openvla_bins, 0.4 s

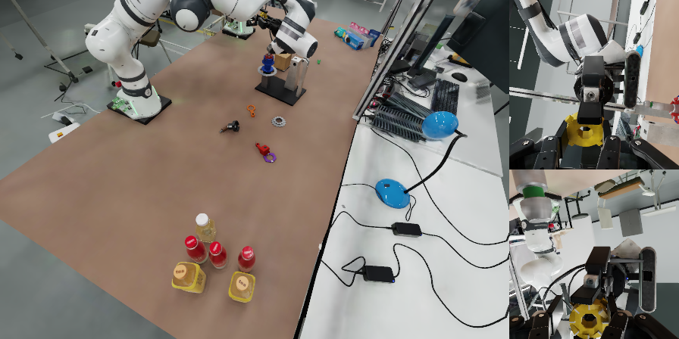R 42 -747 1034, -57 -70 43, -80 34 -50, 54. L 43 -748 1027, 75 59 -30, -21 63 74, 40. Camera 767, 6 -56 -83

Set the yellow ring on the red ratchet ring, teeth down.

128 128 128 128 128 128 153 128 128 128 128 128 128 0
